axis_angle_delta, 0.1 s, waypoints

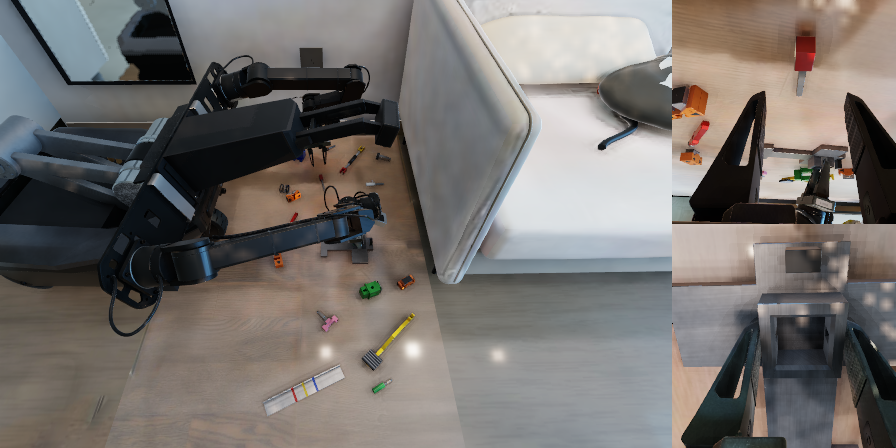R 342 4 31, 26 2 -97, 4 -100 -1, 44. L 173 349 68, 12 -42 -90, 96 28 -1, 43. Camera 287 -663 980, -2 61 -79, 100 5 1

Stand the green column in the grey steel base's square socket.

right position: 0.2 -0.3 -0.1; rotation: -0.91 -0.12 -0.41 0.7; gripper: 6.3
left position: 0.0 0.0 0.0; gripper: 4.2
